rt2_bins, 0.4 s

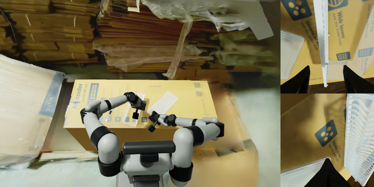R 394 -69 55, 40 48 -78, 32 72 61, 0. L 461 13 114, 31 -8 -95, 27 96 1, 49. Camera -155 47 1221, 55 -3 -83, -2 -100 2

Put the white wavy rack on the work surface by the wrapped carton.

0 128 130 129 129 128 129 255 135 128 122 129 126 130 116
